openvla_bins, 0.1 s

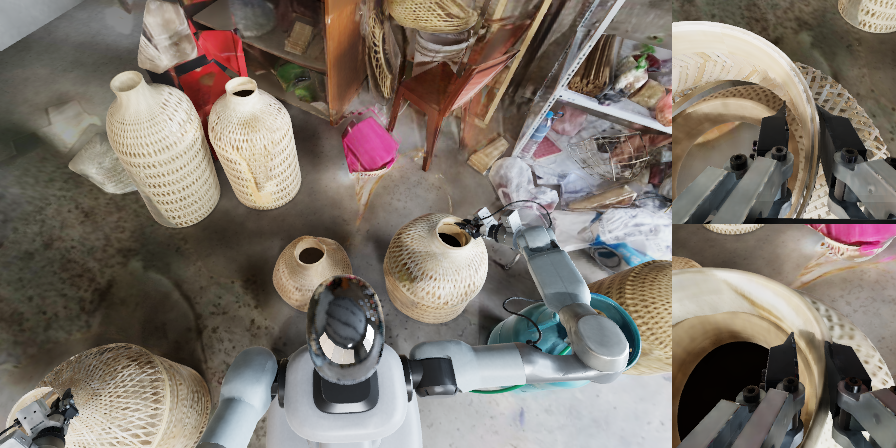R 453 -7 1248, -49 -20 85, 77 -56 31, 14. L -711 444 880, -46 -21 87, 80 -53 29, 16. Camera 1651, -1 -49 -87

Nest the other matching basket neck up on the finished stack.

128 128 128 128 128 128 0 128 129 129 128 128 128 0
